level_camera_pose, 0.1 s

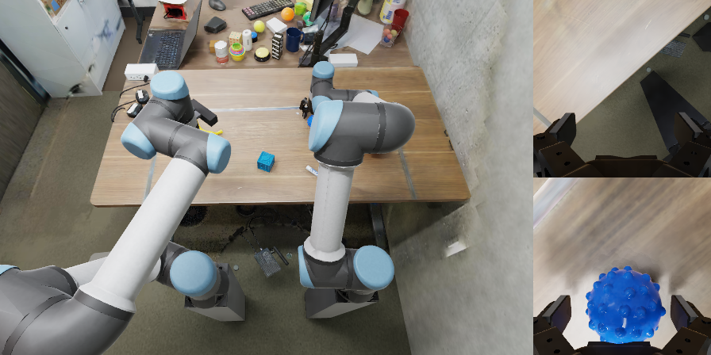R 201 1034 835, 1 100 0, 76 0 -65, 85. L -219 764 485, -1 100 -1, 76 0 -65, 85. Camera 1062, 0 88 48, 100 0 0
R550758459501600500576500435085 L445691371499600499576500435085

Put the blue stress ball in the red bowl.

R550759458501600500576500435085
